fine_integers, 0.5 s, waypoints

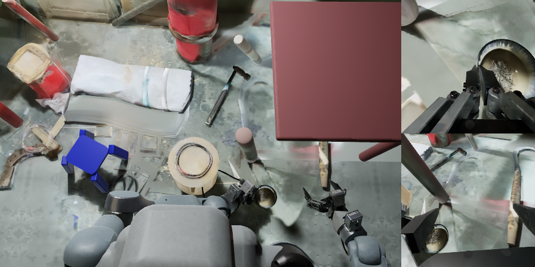R 261 -438 266, 78 26 -57, 31 -95 -2, 101. L 271 -257 28, 36 -63 -69, -67 -69 27, 4. Camera 61 -36 1499, 30 2 -95, 2 -100 -1
26066,-43773,26635,-26250,-3996,-13631,10140,27107,-25746,2760,23535,-8117,8099,377

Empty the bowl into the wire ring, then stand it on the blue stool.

26075,-43756,26653,-26246,-4000,-13633,10140,27079,-24761,11170,23436,-8247,8024,0
